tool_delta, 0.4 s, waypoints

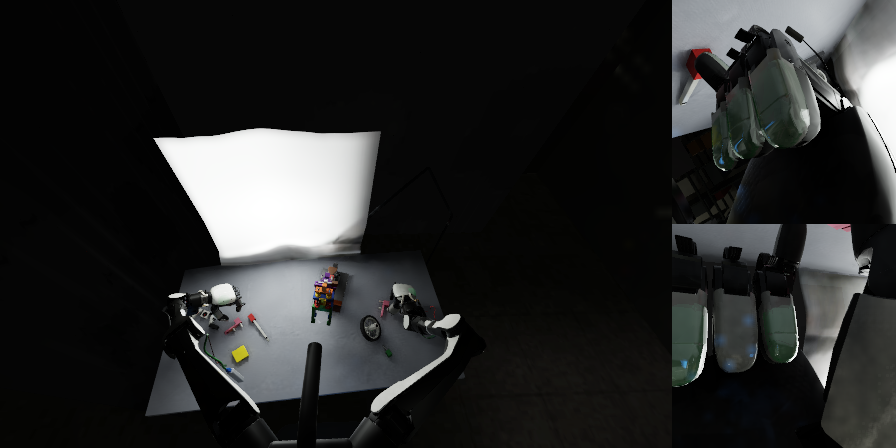R 260 1176 486, -70 69 19, -27 -2 -96, 37, tips 43 101 66, 48 42 75, 19 76 -1, 32 72 -13, 47 73 -29. L -432 1153 428, 33 85 -41, 75 3 66, 36, tips 14 -102 67, 19 -43 74, 9 -76 -4, 27 -74 -14, 44 -77 -30. Camera 1200, 1 78 63, 100 -1 0

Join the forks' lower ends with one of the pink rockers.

R500500513501499500501t500499500 L500500500500500500506t500500500i500500500
